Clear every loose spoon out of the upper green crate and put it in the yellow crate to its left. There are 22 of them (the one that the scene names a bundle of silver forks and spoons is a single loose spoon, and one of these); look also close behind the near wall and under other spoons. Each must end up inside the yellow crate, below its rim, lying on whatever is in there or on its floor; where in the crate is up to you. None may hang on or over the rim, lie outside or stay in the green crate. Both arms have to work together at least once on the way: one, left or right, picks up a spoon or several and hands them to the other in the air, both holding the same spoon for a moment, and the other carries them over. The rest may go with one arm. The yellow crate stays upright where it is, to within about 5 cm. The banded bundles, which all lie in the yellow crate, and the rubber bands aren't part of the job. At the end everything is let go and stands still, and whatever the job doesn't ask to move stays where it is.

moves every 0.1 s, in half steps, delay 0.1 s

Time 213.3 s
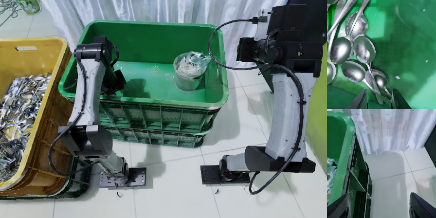C561 R568606366507561579600499493059 L450654353505599514589489545023

L496538469473466490500
L496530473477472493500
L495522479480480495500
L496518481482486496500
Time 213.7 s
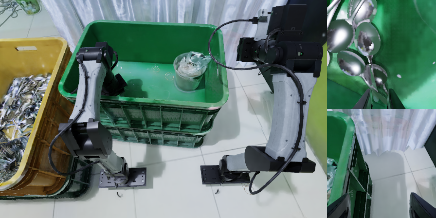C561 R568606366507561579600499493059 L451658351508599508581489557018

L494514483484490498500
L494514483484492498500
L492514483486492500500
L492514483486492500500
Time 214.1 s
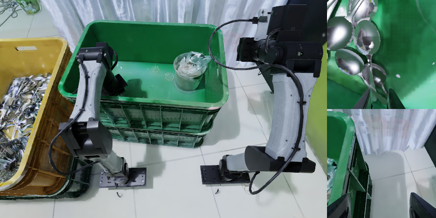C561 R568606366507561579600499493059 L451659351509599507580489559017

L494510483488494500500
L496506487490496501500
L497504490494498501500
L497502492
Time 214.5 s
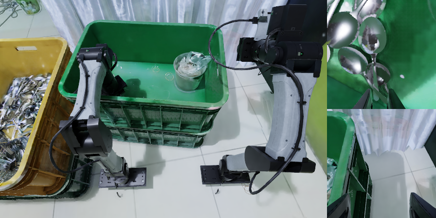C561 R568606366507561579600499493059 L451660350509600502578491562017

L499498492
L499498492
L501498492
L501498492
L501498492
L501498492
L501498492
L501498492
L501498492
L501498492
L501498492
L501498492
L501498492
L501498492
L501498494
L503516490488502498500
L506534487480502497500
L506554483472502498500
L507570481464502499500
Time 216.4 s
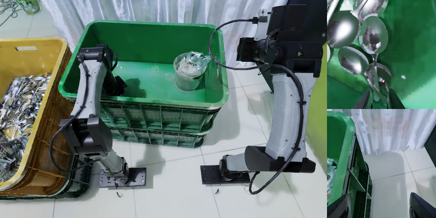C561 R568606366507561579600499493059 L451663349510600498578494563017

L506566483466502499500
L506556489470500498500
L506542489476500499500
L505536491480500499500
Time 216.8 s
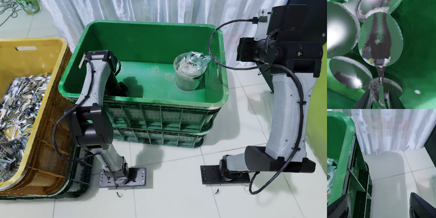C561 R568606366507561579600499493059 L451671347510598485578501563017

L506528489482502500500
L505524491484502500500
L505520491486502500500
L505518491486502498500
